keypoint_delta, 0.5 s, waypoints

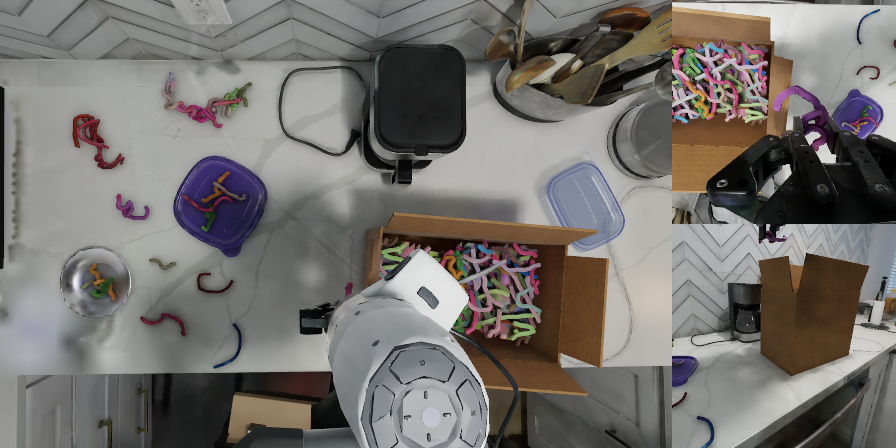R 37 596 -88, -3 100 1, -100 -3 0, 25. Camera 967, 3 100 3, 100 -3 0

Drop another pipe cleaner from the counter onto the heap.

R582514519482499496532502496
